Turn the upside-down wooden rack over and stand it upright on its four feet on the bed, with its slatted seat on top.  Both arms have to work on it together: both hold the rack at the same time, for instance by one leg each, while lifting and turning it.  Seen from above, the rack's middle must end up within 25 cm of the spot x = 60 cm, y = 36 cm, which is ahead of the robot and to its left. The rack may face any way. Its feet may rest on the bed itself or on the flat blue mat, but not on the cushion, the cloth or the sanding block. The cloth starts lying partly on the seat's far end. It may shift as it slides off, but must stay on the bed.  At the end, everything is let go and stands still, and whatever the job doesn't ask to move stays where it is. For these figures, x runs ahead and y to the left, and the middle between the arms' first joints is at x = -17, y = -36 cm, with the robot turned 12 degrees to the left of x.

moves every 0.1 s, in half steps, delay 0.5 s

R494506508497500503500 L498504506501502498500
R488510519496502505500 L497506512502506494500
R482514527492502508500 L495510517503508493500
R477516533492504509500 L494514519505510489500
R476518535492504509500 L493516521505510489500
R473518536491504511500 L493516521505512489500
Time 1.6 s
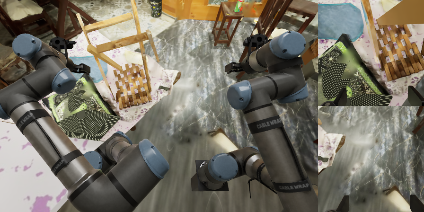C558 R588644383501587550600502494088 L402649389502588547600498500087

R472518538491504511500 L492516523505512489500
R476516535492502509500 L491514520505510489500
R476518535492502509500 L493514521505510489500
R476518535492502509500 L493514521505510489500
R474518535492504509500 L493514521505510489500
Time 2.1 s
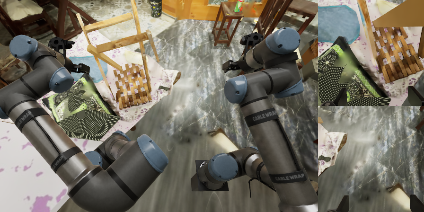C558 R585646387499589546600505493088 L402650391507587549600494496087

R473518536491504511500 L493514521505512489500
R473518536491504511500 L495516522505512489500
R472520538491504511500 L495516522505512489500
R472520538491504511500 L495514522505512489500
R474518535492504509500 L494514519505510489500
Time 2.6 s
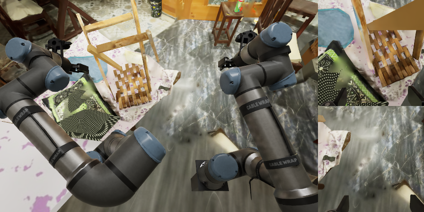C558 R582649392495591542599509492088 L401652394515585550599489490087

R474518535492504509500 L494514519505510489500
R474518535492504509500 L494512519505510489500
R474518535492504509500 L496512520505510489500
R473518536491504511500 L496512520505510489500
R473518536491504511500 L495512522505510489500
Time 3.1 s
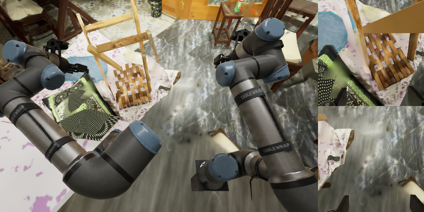C558 R578652397491592538598514489088 L400654398523583551597483484087

R472518538491504511500 L495512522505510489500
R472520538491504511500 L495512522505512489500
R474518535492502509500 L494510519505510489500
R474518535492502509500 L494510519505510489500
R474518535492502509500 L494510519505510489500
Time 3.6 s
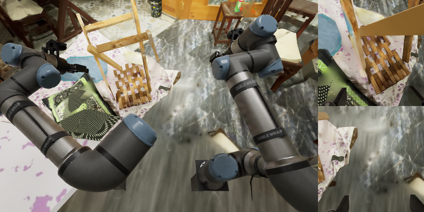C558 R574655402487593534597518487088 L399656400529580552595479479087

R474518535492504509500 L493512521505510489500
R473518536491504511500 L493512521505512489500
R473518536491504511500 L493512521505512489500
R472520538491504511500 L493512521505512489500
R472520538491504511500 L495512522505510489500
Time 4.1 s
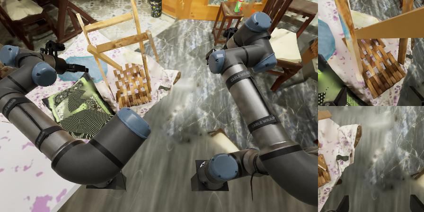C558 R570658408482594529596523484088 L399658403538577552592473472087

R474518535492504509500 L493510521504510491500
R474518535492504509500 L493510521504510491500
R474518535492504509500 L493510521506510492500
R473518536492504509500 L493510521507510490500
R473518536491504511500 L493512521507510490500
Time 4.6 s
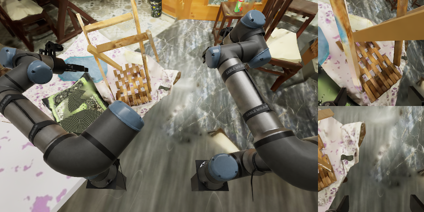C558 R566661413478594525594527481088 L398660406545573551589469466087

R472518538491504511500 L492512523505510489500
R472518538491504511500 L492512523505510489500
R472520538491504511500 L492512523505510489500
R476518535492502509500 L493510521504510491500
R476518535492502509500 L493512521504510491500
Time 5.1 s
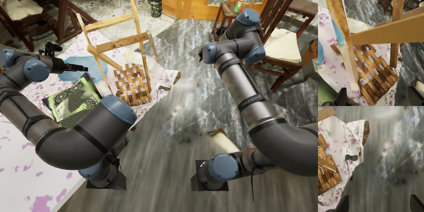C558 R562664418474594521593531478088 L397662409551570550585465461087

R476518535492502509500 L493512521504510491500
R475518537492504509500 L491512520505510489500
R473518536491504511500 L490512522505512489500
R473520536491504511500 L490512522507512490500
R472520538491504511500 L490512522507512490500
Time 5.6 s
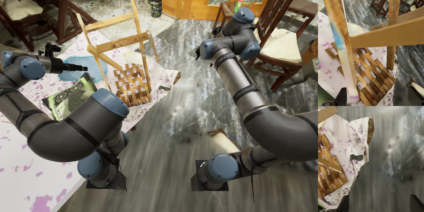C558 R558667423469594517590535475088 L396664413558565549581462456087

R472520538489504510500 L492512523507512490500
R476518535492504509500 L493512521505510489500
R476518535492504509500 L490512522505510489500
R476518535492504509500 L490512522505510489500
R475518537491504511500 L490512524505510489500
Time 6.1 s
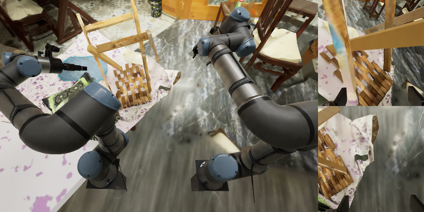C558 R554670428464593513588538472088 L395666416564561547576458450087

R475518537489504510500 L490512524505510489500
R474520539489504510500 L490512524505510489500
R474520539489504510500 L490512524505510489500
R474520539489504510500 L490512524505510489500
R476518535492504509500 L490512522504510491500
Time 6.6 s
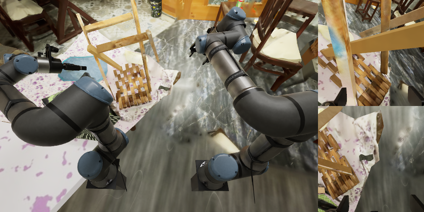C558 R550673434460591509586541468088 L394668419570556545571456445087

R476518535492504509500 L489512521504510491500
R476518535492502509500 L489512521506510492500
R476518535491502511500 L489512521507510490500
R475520537491504511500 L488514523507512490500
R475520537491504511500 L490514524505512489500
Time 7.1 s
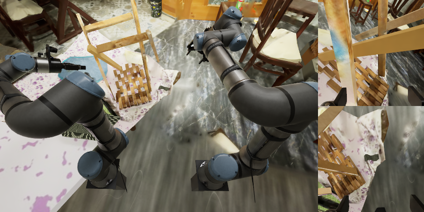C558 R547675439455589505583544464088 L392670422575551542565453440087

R474520539489504510500 L490514524505512489500
R474520539489504510500 L490514524505512489500
R476518535492504509500 L490512522505510489500
R476518535492504509500 L489512521505510489500
R476518535492504509500 L489512521505510489500
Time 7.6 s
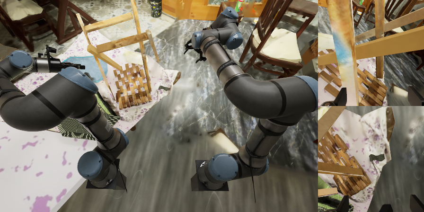C558 R543678444451587502580546461088 L391672425580546539559452436087

R475518537492504509500 L488512523505510489500
R475520537489504510500 L490514524505510489500
R474520539489504510500 L490514524505510489500
R474520539489504510500 L490514524505512489500
R474520539489502510500 L490514524505512489500
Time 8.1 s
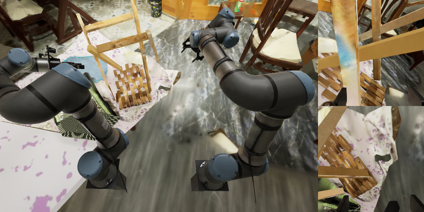C558 R539681450446584499576548457088 L389674428584540535553450431087

R478518536492502509500 L490512522504510491500
R478518536492502509500 L490512522504510491500
R478518536492504509500 L490512522505510489500
R475520537491504511500 L490514522505512489500
R475520537491504511500 L490514522505512489500
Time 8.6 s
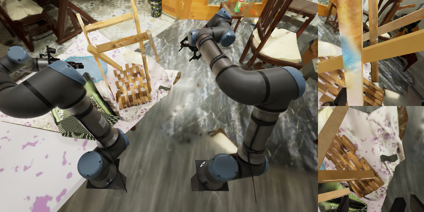C558 R536684455442581496573550453088 L388676432588534532546449427087

R475520537489504510500 L490514522505512489500
R474520539489504510500 L490514522505512489500
R474520539489504510500 L490514522507512490500
R476518535492504509500 L492512518507512490500
R476520535492504509500 L494512519505512489500
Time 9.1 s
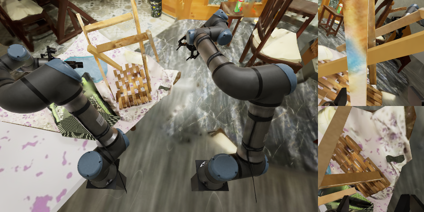C558 R532687461438578493570551450088 L386678435592529527539448424087

R476520535492502509500 L496512520505512489500
R474520535491502511500 L496514520505512489500
R473520536489502510500 L496514520505512489500
R473520536489504510500 L496514520505512489500
R473520536489504510500 L496514520505512489500
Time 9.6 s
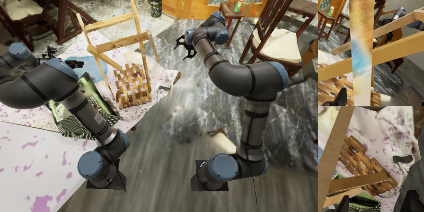C558 R528689466434574490566552446088 L385680438595523522531449420087

R473522536489504510500 L496514520505512489500
R474520535492504509500 L496512518505510489500
R474520535492502509500 L498512519505510489500
R474520535492502509500 L499512517505510489500
R472520534492502509500 L501512518505512489500
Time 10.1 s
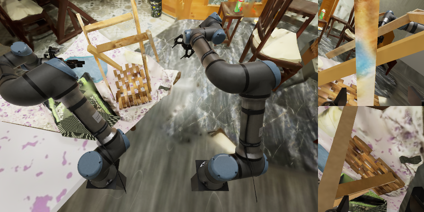C558 R524692471430570487563553443088 L384681441597517517523449417087

R471522536489504510500 L503512519505512489500
R470522535489504510500 L504512517505512489500
R470522535489504510500 L504512517505512489500
R470522535489504510500 L504512517505512489500
R473520532492502509500 L502512516505512489500
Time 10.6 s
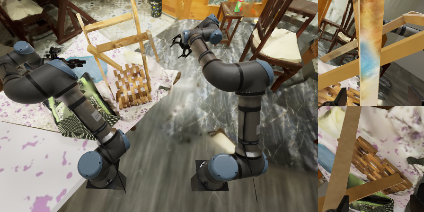C558 R521695476426566486559553439088 L384683444599511513517450415087

R473520532492502509500 L504512515505512489500
R471520531492502509500 L507512514505512489500
R470522533492502509500 L509510515505512489500
R469522532490502509500 L511510514505512489500
R469524532490504509500 L513510515505512489500
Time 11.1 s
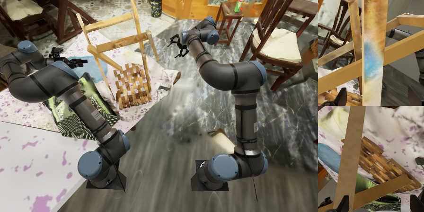C558 R517698482422561484555553435088 L384685447600505506508451413087

R469524532489504510500 L513510515505512489500
R469524532491504511500 L513512515505512489500
R469522530492502509500 L511510514505510489500
R471520527492502509500 L512510512504510491500
R474518526492502508500 L513508510504510491500
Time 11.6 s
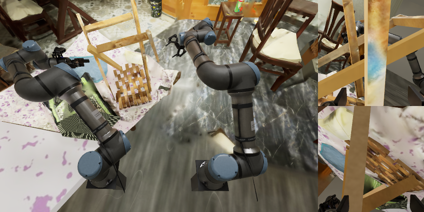C558 R512701486420557482552552432088 L385686449600499500500453411087

R475518522492502508500 L514508508504508491500
R476516520493502506500 L515506506503508493500
R479516519493502506500 L515506506503508493500
R480514515494502504500 L513506506502506494500
R483514514496502505500 L513506506502506494500
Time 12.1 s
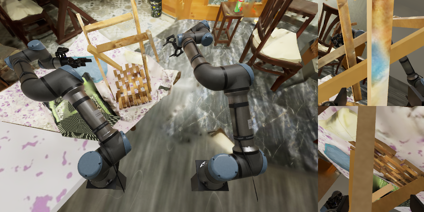C558 R508704491417552481548552429088 L387688451600494494492456411087

R484512513496502505500 L511504505502506494500
R485512513 L509504504502506494500
R486510511 L509504504502504496500
R487508510497500503500 L507504503502504496500
R487508510 L507504503
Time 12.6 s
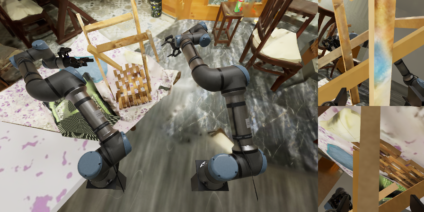C558 R505706494415548480546551427088 L389688452599490490487458410087

R490508509 L507504503502504496500
R491508507497500503500 L506504502
R491508507 L506504502
R493506506 L504502502
R493506506 L504502502
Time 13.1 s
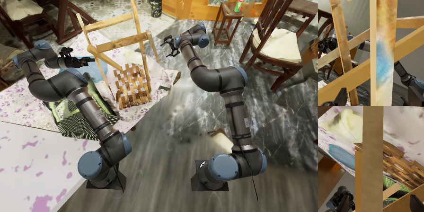C558 R503708496414546480545550426088 L391689453598488488484459410087

R493506506497500503500 L504502502501502498500
R493506506 L504502502
R493506506 L504502502
R493506506 L504502502501502498500
R493506506
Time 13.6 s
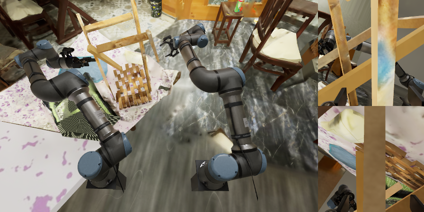C558 R502708497413545479544550425088 L392689453598486486482460410087

R492506503499502502500 L504502502501502498500
R492506503
R494506504 L502502501501502498500
R495504502
R497500503
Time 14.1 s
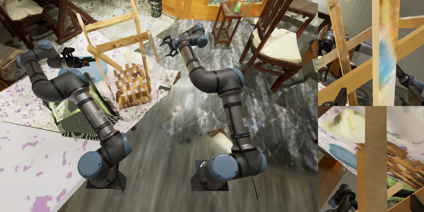C558 R501709498413544479543549425088 L393689453598486485481460410087

hold
hold
hold
hold
hold
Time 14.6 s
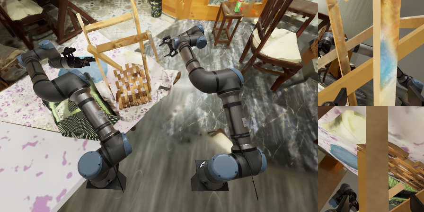C558 R500710498412544479543549424088 L393690454598485484480461410087

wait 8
R492500494 L507492494
R484500491499498502500 L514490489
R475502487 L522486484
R471496485 L526486481
R475496487 L524488484
R475496487 L523490486
R476498490 L524492489500498500500
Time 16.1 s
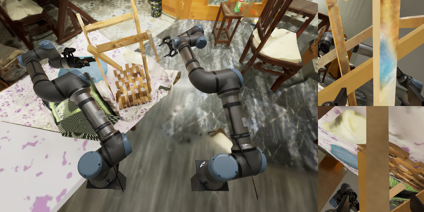C558 R500710498412543479542549424088 L393690453598485484479461410087

R478498490 L524492491
R477500492 L523494493
R479500493 L523494493
R479500493 L522496494
R481500494 L521496496
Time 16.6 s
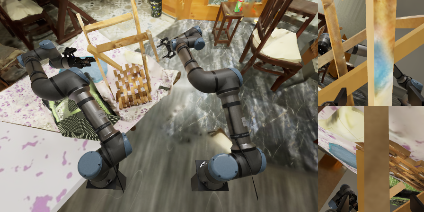C558 R496711496412543478543549424088 L396688451598485484479461410087

R483500495 L521498496
R485498495 L519498497
R486498496 L516498498
R486498496 L516498498
R488498497 L513498499
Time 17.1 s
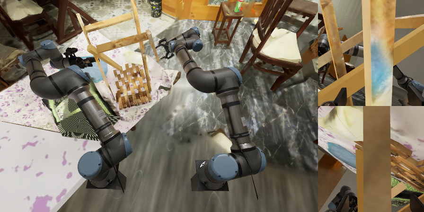C558 R493712495412543478543549424088 L399687450598485485480461410087

R488498497 L513500499
R490496498 L512500498
R492496499 L512500498
R492496499 L509500500
R492496499 L509500500
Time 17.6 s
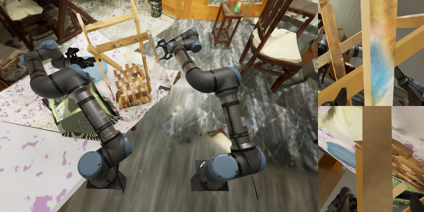C558 R490713494412543478543549424088 L402686449598485485480461410087

R492496499 L509500500
R492496499 L509500500
R493496497 L511498500
R493498497 L511498500
R494498498 L511498500
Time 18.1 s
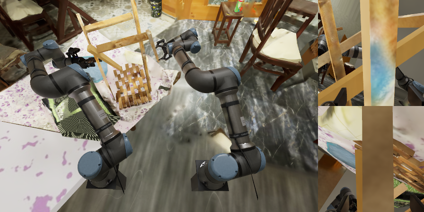C558 R489714494412543478543549424088 L403686449598485485480461410087

R494496499 L509500500
R494496499 L509500500
R494496499500498500460 L507500499500500500460
R496496498500498500460 L504500500500500500460
R498496499500500500460 L504500500500500500460
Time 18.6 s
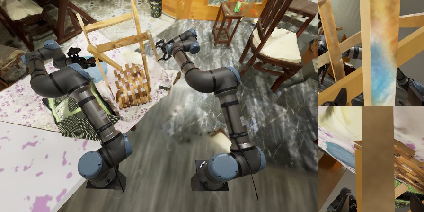C558 R488714494412543478543549424088 L405686449598485485480461410087

hold
R500500500500500500460 L502500501500500500460
R500500500500500500460 L502500501500500500460
R500498500500500500460 L502502501500500500460
R500498500500500500460 L502502501500500500460
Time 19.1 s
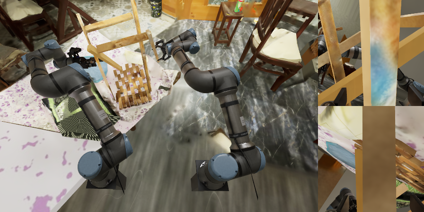C558 R487714494412543478543549424081 L406686449598485485480461410082

R500500500501500498460 L502502501500500500460
R500500500501500498460 L502502501500500500460
R500500500501500498460 L502502501500500500460
hold
hold
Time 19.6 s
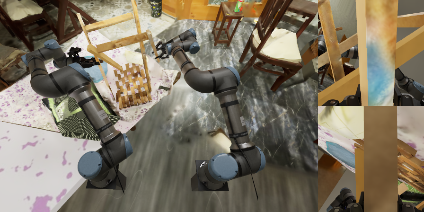C558 R487714494412543478543549424043 L406685448598485485480461410045

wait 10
R502492494 L506496492
R506488487500498500490 L510490482498498499490
R506486485 L511488481
R507482479498496499490 L516486474496496498490
R510480476 L517484470
R512478472498494499490 L520484465496494498490
R513478471496494498490 L521486461496494498490
R514478469498494499490 L522486459496494498490
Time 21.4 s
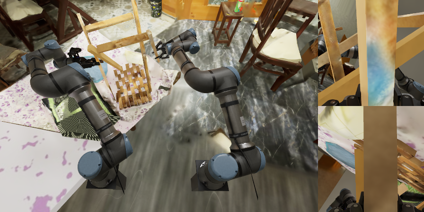C558 R487714493413543478543549424043 L406685448598485485480461410045

R514478469498494499490 L522486459496494498490
R514478469498494499490 L522484459496494498490
R514476469498494499490 L522484459496494498490
R511478474 L517486466
R511478474 L517486466
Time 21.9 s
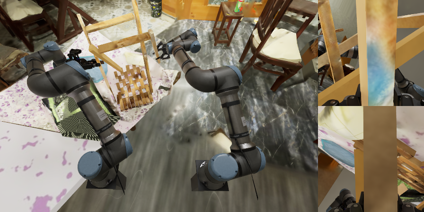C558 R489713489413543475545547424043 L409683443598484488482459410045

R511476474502496501490 L517486466500496500490
R511476474 L519486462
R512474472504496502490 L521484461504496502490
R512472472506496502490 L521484461
R514460463509496504490 L524472449507496503490
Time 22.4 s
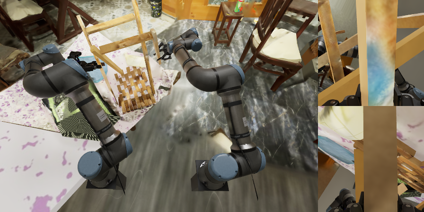C558 R491711485414543472548545425043 L412681437598483491484458411045

R516446453511498505490 L527460438509498504490
R519434445515498506490 L528450431513498506490
R519424441515500506490 L528442425515498506490
R519420441517500507490 L528438425515500506490
R519416441517500507490 L527436427515500506490
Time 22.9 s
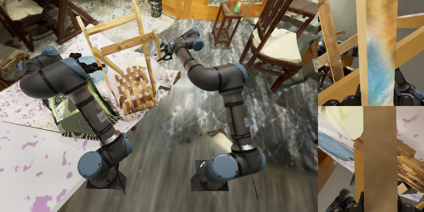C558 R492709481415543470549546426043 L415679431598483492486459410045

R515434456512500507490 L521452446513500506490
R509452469510500507490 L514466463509500504490
R505468483507500505490 L509482480
R502480490 L505490489
R500484496 L502496496
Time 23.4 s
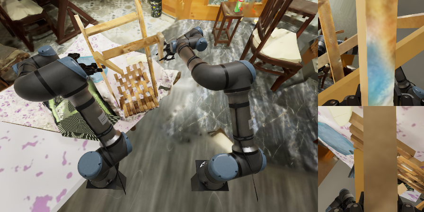C558 R495700473414543473548552429043 L419671421599486492488464408045

R499488497
R499488497
R498488499
R498488499
R495444511512498503490 L501470498510498502490
